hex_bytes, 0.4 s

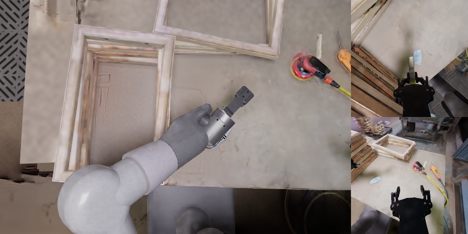R 638 860 29, -30 58 75, 93 0 37, 71. L 189 975 90, 16 98 12, 73 -4 -68, 18. Camera 1164, 7 99 12, 100 -7 0

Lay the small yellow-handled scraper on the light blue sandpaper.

8008008008008008000007D09C8C7F8417337F4FFF
